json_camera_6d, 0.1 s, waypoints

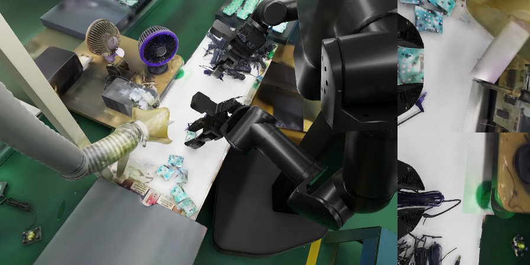R 68 -253 1092, -47 32 82, 35 -79 50, 26. L -29 16 932, -63 31 72, 19 -83 52, 52. Camera 849, 0 -53 -85
{"right": {"position": [0.068, -0.253, 1.092], "rotation": [-0.813, -0.521, -0.260, 0.347, -0.792, 0.502], "gripper": 0.026}, "left": {"position": [-0.029, 0.016, 0.932], "rotation": [-0.755, -0.466, -0.461, 0.192, -0.830, 0.524], "gripper": 0.052}}

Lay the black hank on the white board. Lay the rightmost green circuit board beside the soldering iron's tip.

{"right": {"position": [0.068, -0.256, 1.093], "rotation": [-0.813, -0.523, -0.258, 0.350, -0.792, 0.501], "gripper": 0.011}, "left": {"position": [-0.029, 0.016, 0.932], "rotation": [-0.753, -0.470, -0.460, 0.193, -0.827, 0.529], "gripper": 0.038}}
